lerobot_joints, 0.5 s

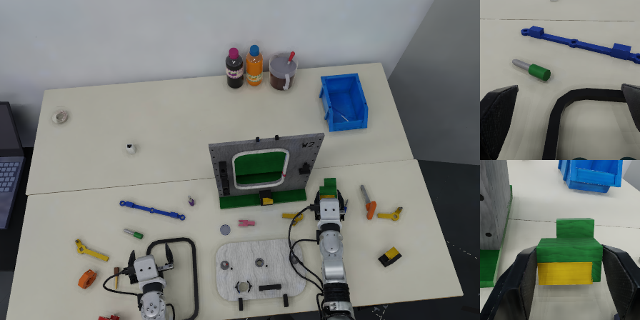R joints -26 -11 -10 21 -3 10 -3, 426 -238 43, 96 -17 -23, -13 -97 20, 48. L joints 4 11 17 -20 -9 31 -4, 310 268 40, 93 16 -33, 16 -99 -5, 83. Camera 79 22 1017, 44 -2 -90, -8 -100 -2
{"right_j1.pos": -25.9, "right_j2.pos": -10.9, "right_j3.pos": -9.6, "right_j4.pos": 21.4, "right_j5.pos": -2.6, "right_j6.pos": 10.4, "right_j7.pos": -2.6, "right_grip.pos": 58, "left_j1.pos": 3.7, "left_j2.pos": 11.4, "left_j3.pos": 16.9, "left_j4.pos": -20.1, "left_j5.pos": -8.5, "left_j6.pos": 30.9, "left_j7.pos": -4.2, "left_grip.pos": 100}

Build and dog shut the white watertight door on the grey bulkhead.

{"right_j1.pos": -4.6, "right_j2.pos": -10.5, "right_j3.pos": -6.8, "right_j4.pos": -9.7, "right_j5.pos": -1.3, "right_j6.pos": 18.8, "right_j7.pos": 2.4, "right_grip.pos": 42, "left_j1.pos": 3.7, "left_j2.pos": 11.4, "left_j3.pos": 16.9, "left_j4.pos": -20.1, "left_j5.pos": -8.5, "left_j6.pos": 30.9, "left_j7.pos": -4.2, "left_grip.pos": 100}
